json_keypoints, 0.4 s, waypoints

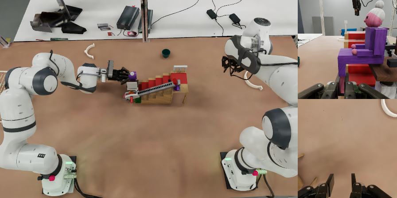R 468 -474 278, -3 4 -100, -42 -91 -2, 36. L 555 87 110, -3 -99 -17, -100 3 2, 10. Camera -157 -10 1206, 44 0 -90, -2 -100 -1
{"right": {"points": [471.7, -478.3, 397.7, 479.7, -448.6, 278.4, 456.0, -499.5, 277.3]}, "left": {"points": [559.2, 205.5, 130.0, 540.5, 87.7, 110.1, 570.4, 86.8, 109.6]}}

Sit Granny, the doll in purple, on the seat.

{"right": {"points": [471.4, -482.5, 405.6, 482.7, -456.6, 285.7, 460.7, -507.8, 285.5]}, "left": {"points": [559.2, 205.5, 130.0, 545.4, 87.6, 110.0, 565.4, 87.0, 109.7]}}
